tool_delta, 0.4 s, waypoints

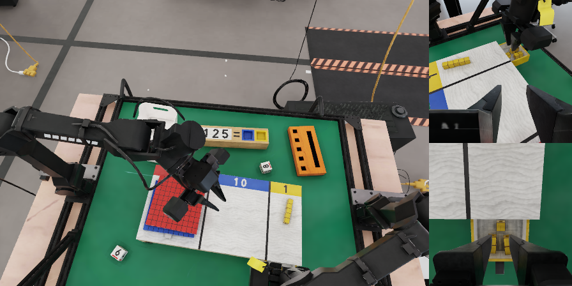R 188 721 -8, 3 99 16, 99 -1 -14, 23. L 18 581 138, 66 56 -49, -59 -1 -81, 23. Camera 824, 2 89 45, 100 -2 0

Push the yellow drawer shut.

R460505487494493509501 L500500500500500501501
